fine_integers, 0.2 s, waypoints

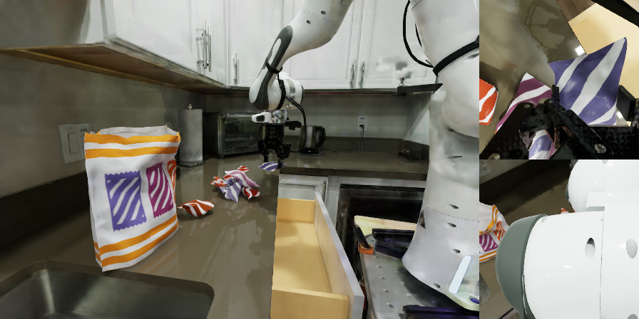R 440 -363 93, 2 -3 -100, -92 39 -3, 64. Camera 237 528 308, 35 -91 -21, -93 -36 1
44022,-36281,9275,17384,-26147,519,6352

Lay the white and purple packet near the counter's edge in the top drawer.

42827,-35139,11082,17154,-26313,75,2344
